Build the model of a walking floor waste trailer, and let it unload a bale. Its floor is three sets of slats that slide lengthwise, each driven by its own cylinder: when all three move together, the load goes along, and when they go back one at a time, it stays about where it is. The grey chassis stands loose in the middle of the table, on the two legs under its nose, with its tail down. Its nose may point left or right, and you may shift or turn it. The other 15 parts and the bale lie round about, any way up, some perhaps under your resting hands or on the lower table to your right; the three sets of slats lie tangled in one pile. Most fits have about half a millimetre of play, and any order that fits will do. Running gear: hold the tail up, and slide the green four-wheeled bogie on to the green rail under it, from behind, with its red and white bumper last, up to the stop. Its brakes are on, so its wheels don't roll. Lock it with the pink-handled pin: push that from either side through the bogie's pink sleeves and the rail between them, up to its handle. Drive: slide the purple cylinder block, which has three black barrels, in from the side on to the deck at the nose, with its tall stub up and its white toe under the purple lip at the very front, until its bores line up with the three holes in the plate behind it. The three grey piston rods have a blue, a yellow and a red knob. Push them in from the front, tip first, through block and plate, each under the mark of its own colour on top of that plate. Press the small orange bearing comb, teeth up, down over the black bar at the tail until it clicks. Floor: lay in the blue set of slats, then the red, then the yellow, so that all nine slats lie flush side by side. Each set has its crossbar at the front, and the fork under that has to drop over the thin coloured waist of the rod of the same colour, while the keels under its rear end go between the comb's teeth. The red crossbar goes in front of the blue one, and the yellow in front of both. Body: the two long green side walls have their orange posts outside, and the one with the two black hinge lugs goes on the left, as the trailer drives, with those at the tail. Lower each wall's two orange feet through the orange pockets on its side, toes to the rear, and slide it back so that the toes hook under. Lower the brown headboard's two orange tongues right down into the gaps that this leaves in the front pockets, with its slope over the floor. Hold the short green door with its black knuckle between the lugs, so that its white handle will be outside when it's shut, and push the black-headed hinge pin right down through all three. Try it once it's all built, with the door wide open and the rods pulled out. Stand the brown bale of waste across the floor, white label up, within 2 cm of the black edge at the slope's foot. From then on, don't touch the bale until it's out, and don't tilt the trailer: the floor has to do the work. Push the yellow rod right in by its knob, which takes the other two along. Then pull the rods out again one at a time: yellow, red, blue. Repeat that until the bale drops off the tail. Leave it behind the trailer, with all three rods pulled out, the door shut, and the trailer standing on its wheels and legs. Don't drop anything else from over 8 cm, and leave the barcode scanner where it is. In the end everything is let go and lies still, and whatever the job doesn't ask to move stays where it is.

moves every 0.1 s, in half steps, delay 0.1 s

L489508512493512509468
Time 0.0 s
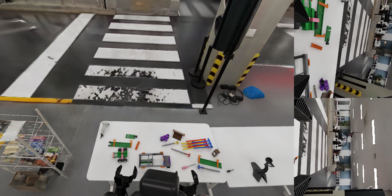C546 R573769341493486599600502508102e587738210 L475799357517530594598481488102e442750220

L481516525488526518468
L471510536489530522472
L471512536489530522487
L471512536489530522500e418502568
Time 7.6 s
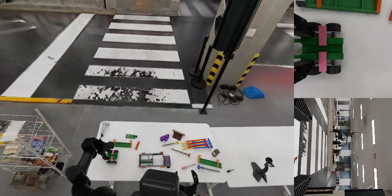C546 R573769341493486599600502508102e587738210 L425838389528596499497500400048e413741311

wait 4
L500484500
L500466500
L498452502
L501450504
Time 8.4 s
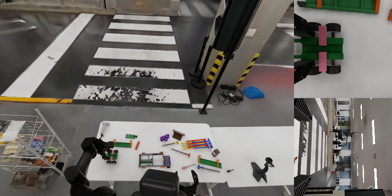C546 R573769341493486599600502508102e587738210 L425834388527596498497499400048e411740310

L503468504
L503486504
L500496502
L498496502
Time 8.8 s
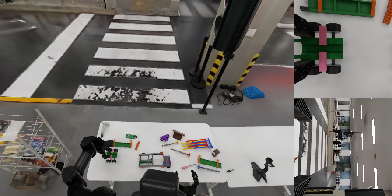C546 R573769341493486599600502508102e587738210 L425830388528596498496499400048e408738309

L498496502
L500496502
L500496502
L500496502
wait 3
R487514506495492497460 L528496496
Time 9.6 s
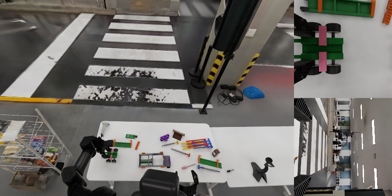C546 R573769341493486599600502508102e588738210 L425829388528596498497499400048e408738308

R473526512493482491460 L557492490
R468528514492478489460e576506526 L581492485500500500490
R483518510495488493460e574502524 L553496491
R477520509495486495477 L551496491
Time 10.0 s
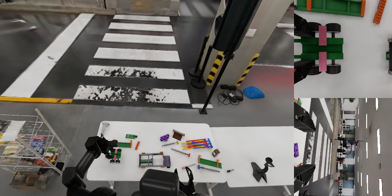C546 R569773343482491598598497518063e595739212 L435828387527596499498499400048e408739306

R467528511493480493487 L559496488
R468532514491478491495 L581494485
R479520511495486493500 L555496490
R479516511495486493500 L553496489500500500490
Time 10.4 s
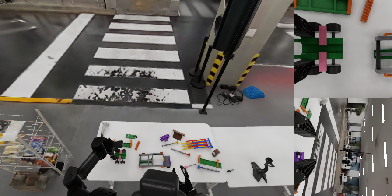C546 R564779345470498595595494530046e604740217 L446826385527596499498499400048e408741306

R473526512493482491500 L561496486
R470528516493480491500 L584494482
R481516511495488495500 L557498488
R479518509495486495500 L551498489
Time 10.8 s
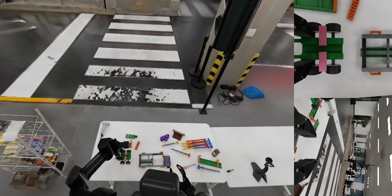C546 R559784348459504591591490541046e608742221 L458825383527596499499499400048e411743306

R471526510493480491500 L559496488500498502490
R468530516492478489500 L584494482
R479516511495488495500 L557496486
R472524514493482493500 L522498495
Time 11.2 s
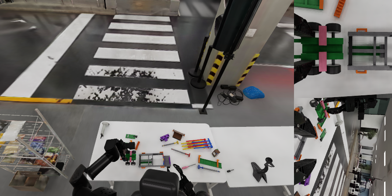C546 R554789350449511585584487552046e613744226 L469824381527596499500499400048e414746308

R456542516488472487500
R453544525490468483500
R451546523488468485500
R451546523488468485500
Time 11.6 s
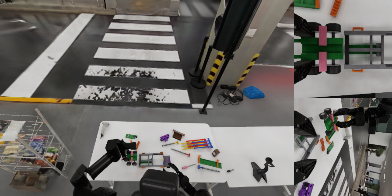C546 R545798353435523573572485568046e618748235 L471824380527596499500499400048e415746308

R451546525488468485500
R453546525488468485500
R453546525488468484500
R453546525488466484500
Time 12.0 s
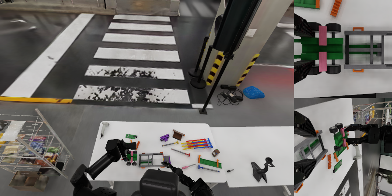C546 R535808356424537553552486584046e620755251 L471824380526596499500499400048e415747308

R451546525488466485500
R453548527488468485500
R451548525488468484500
R455542524490472485500
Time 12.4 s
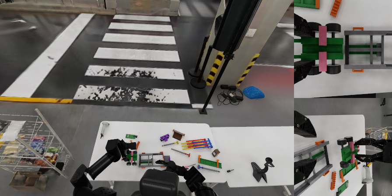C546 R526818360419550530529491595046e618761268 L471824380527596499500499400048e415747308

R461534522490476489500
R470530516491480491500
R484518512495490495500
R487514510497492494500
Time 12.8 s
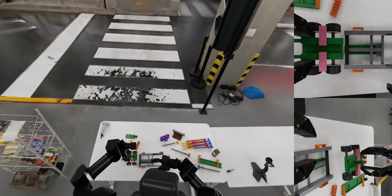C546 R519825364419557513513495599046e612764283 L471824380527596499500499400048e415747308

R484518504495490495500
R483514508497490496500
R487512506497490496500
R489512506497492496500
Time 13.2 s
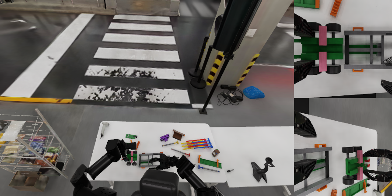C546 R517828365420560507507498600046e609765289 L471824380527596499500499400048e415747308

R489510506497494496500
R488510504497494496500
R488510504497492496500
R492506503
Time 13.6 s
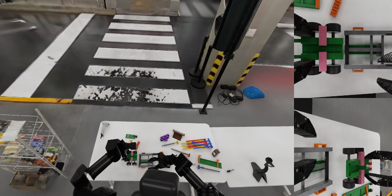C546 R515830365422562502502499600046e606765293 L471824380527596499500499400048e415747308

R496502503
hold
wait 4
R486512498
R473522498498502500500
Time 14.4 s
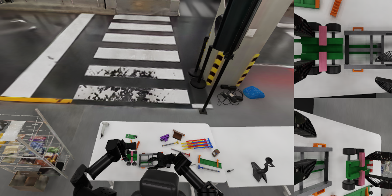C546 R514831366422563500500500600046e605765295 L471824380527596499500499400048e415747308

R471522496
R480518499
R484516500
R486514500
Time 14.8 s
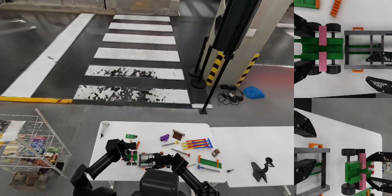C546 R509834365422563500501501600046e601766295 L471824380527596499500499400048e415747308

R492508501
R492506503
R490506503
R488508500
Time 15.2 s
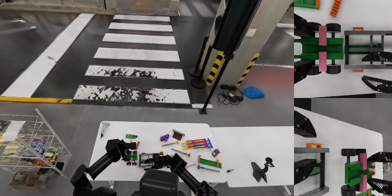C546 R507836365422563500501501600046e599767296 L471824380527596499500499400048e415747308

R490510499
R494508501
R498504502
hold
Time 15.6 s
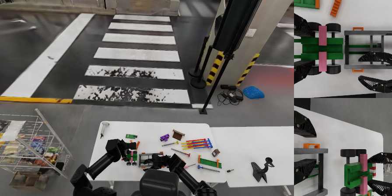C546 R505838365422563500501501600046e597767296 L471824380527596499500499400048e415747308

hold
hold
R500500500500500500460
R500500500500500500460
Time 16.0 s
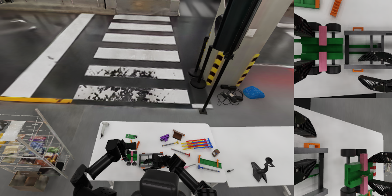C546 R505838365422563500501501600041e597767297 L471824380527596499500499400048e415747308

R500500500500500500464
R500500500500500500479
R500500500500500500479
R500500500500500500479
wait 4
R502488500501500506490
R506476501502500512490
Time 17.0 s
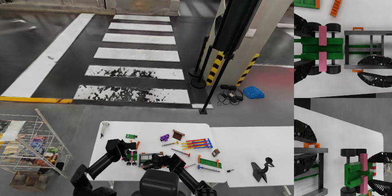C546 R505838365422562500501500600022e598767296 L471824380527596499500499400048e415747308

R508468501500500516490
R510468501500500516490
R510468503500502516490
R510468503500502516490
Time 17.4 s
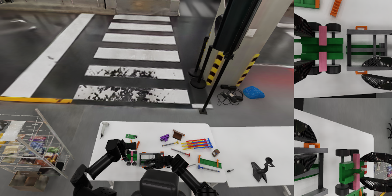C546 R506832365416554500501500600022e599767295 L471824380527596499500499400048e415747308

R506480501499500510490
R504492501
R502496502
R503496504
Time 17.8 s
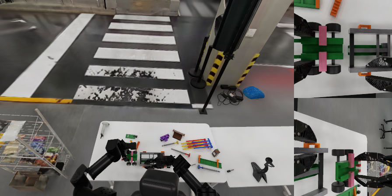C546 R507830365413550500500500600022e600767294 L471824380527596499500499400048e415747308

R503496504
R503496504
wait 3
L506516497
L510526497
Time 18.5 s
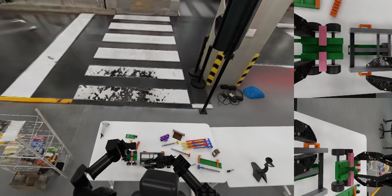C546 R507829365413549500501501600022e600767294 L471824381527596500500500400048e415747308

L509530493
L503518495
L502516498
L504516497498500502490
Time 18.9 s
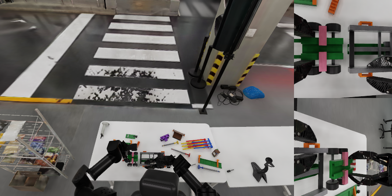C546 R507829365413549500501501600022e601767294 L472828380527596499500500400048e417748308

L503518495
L506516497
L502514500
L504516497
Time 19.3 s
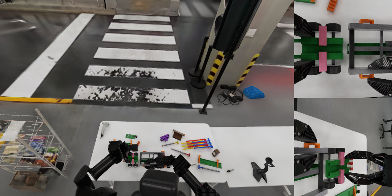C546 R507829365413549500501501600022e601767294 L473831380526597499499499400048e418749308

L502512498
L502506498
hold
hold
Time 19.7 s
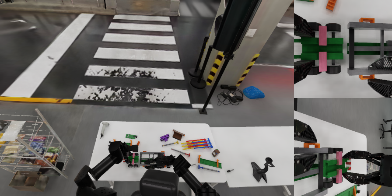C546 R507829365413549500501501600022e601767294 L474833380526597499499499400048e419750308

hold
L504508499
L506512499
L508514497
L506512499
L504512499
